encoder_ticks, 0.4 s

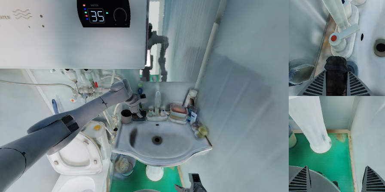R joints -90 0 1 -116 1 -47 -1, 299 -242 -103, 49 -2 -87, -2 -100 1, 119. L joints -1 26 55 -88 20 53 -64, 662 45 189, 37 -27 -89, -93 -20 -32, 42. Base. Camera 46 25 744, 84 -1 -54, -1 -100 0
1027,2046,2059,725,2059,1510,2039,119,2042,2349,2670,1041,2273,2653,1320,42,0,0,2048

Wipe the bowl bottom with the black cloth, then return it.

1027,2046,2059,725,2059,1510,2039,119,1992,2357,2714,1108,2184,2608,1335,39,0,0,2048
